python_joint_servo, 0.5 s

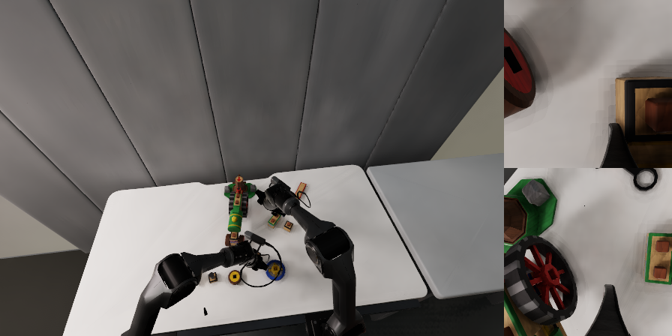R joints 20 115 -87 -7 47 69, 451 -146 142, 37 2 -93, -65 -71 -28, 44. L joints -55 125 -79 21 34 -37, 276 -59 18, 22 -14 -97, -56 -83 -1, 31. Camera -75 -47 1007, 65 -4 -76, -9 -100 -3
right.servo_j([0.356, 2.002, -1.515, -0.124, 0.825, 1.197])
right.gripper.move(0.044)
left.servo_j([-0.960, 2.186, -1.383, 0.362, 0.588, -0.646])
left.gripper.move(0.031)

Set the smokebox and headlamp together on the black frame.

right.gripper.move(0.046)
left.servo_j([-0.950, 2.051, -1.416, 0.316, 0.752, -0.622])
left.gripper.move(0.000)
